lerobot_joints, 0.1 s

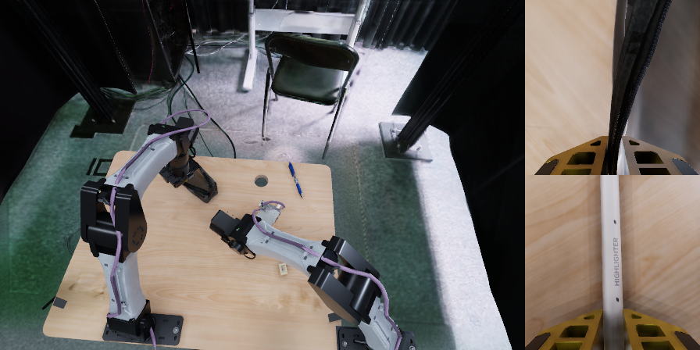R joints 60 128 92 -53 30 87, 284 13 13, 45 -23 -86, -46 -89 0, 11. L joints -8 123 102 -70 -11 -59, 412 287 71, 2 20 -98, 79 -61 -11, 8. Camera 24 11 828, 50 2 -87, 7 -100 2
{"right_j1.pos": 59.7, "right_j2.pos": 127.6, "right_j3.pos": 92.2, "right_j4.pos": -53.0, "right_j5.pos": 30.3, "right_j6.pos": 86.8, "right_grip.pos": 12, "left_j1.pos": -7.7, "left_j2.pos": 122.7, "left_j3.pos": 102.3, "left_j4.pos": -70.0, "left_j5.pos": -11.4, "left_j6.pos": -59.4, "left_grip.pos": 8}

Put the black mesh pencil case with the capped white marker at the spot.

{"right_j1.pos": 58.8, "right_j2.pos": 119.7, "right_j3.pos": 87.8, "right_j4.pos": -51.5, "right_j5.pos": 28.3, "right_j6.pos": 82.4, "right_grip.pos": 0, "left_j1.pos": -10.3, "left_j2.pos": 117.5, "left_j3.pos": 100.2, "left_j4.pos": -73.1, "left_j5.pos": -11.4, "left_j6.pos": -58.9, "left_grip.pos": 0}
